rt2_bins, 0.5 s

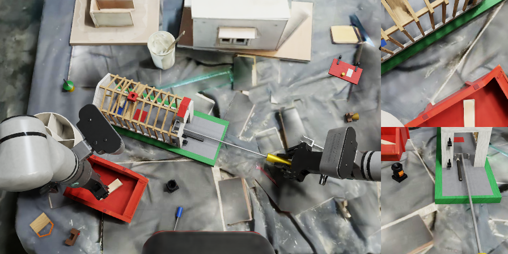R 299 -208 43, 23 62 -75, 94 -34 0, 18. L 237 205 104, 3 -4 -100, -78 -62 0, 28. Camera 108 2 853, 32 1 -95, 0 -100 -1

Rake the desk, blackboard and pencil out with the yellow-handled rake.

0 125 118 128 128 128 128 255 128 128 128 128 128 128 138
